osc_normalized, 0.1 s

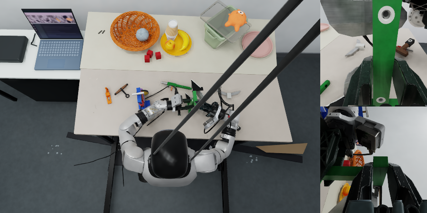R 261 -132 185, 41 91 2, 2 -3 100, 16. L 286 -126 109, 10 -99 -3, -99 -10 1, 20. Camera -37 39 1046, 31 0 -95, 1 -100 1

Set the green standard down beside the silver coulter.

[0.000, 0.000, -0.006, -0.004, 0.003, 0.000, 1.00, 0.000, -0.003, 0.011, -0.006, -0.008, -0.001, 0.14]
